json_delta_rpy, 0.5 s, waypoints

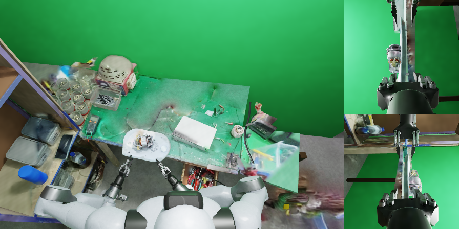R 366 95 11, 78 63 -2, 2 2 100, 46. L 394 254 15, 92 -40 -3, -3 1 -100, 50. Camera 3 36 1282, 48 -3 -88, -3 -100 1

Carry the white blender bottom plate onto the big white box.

{"right": {"position": {"x": 10.9, "y": 10.1, "z": -3.0}, "rotation": {"roll": 1.0, "pitch": -0.7, "yaw": -3.5}, "grip": 0.53}, "left": {"position": {"x": 11.9, "y": -6.1, "z": -2.8}, "rotation": {"roll": -0.6, "pitch": -1.0, "yaw": 0.3}, "grip": 0.56}}
